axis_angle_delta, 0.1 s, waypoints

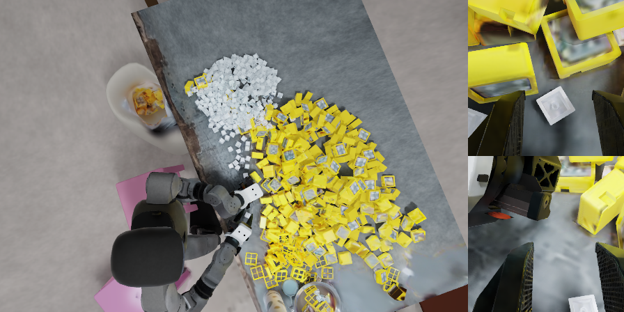R 240 41 83, 46 75 -47, 82 -56 -9, 29. L 276 130 55, 58 34 -74, 50 -86 -1, 32. Camera 197 158 1062, 0 9 -100, 100 1 0

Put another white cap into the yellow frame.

right position: 0.0 -1.5 -3.5; rotation: -0.85 0.28 0.44 16.0; gripper: 2.9
left position: 0.0 0.0 0.0; rotation: -0.24 0.16 -0.96 0.5; gripper: 3.3
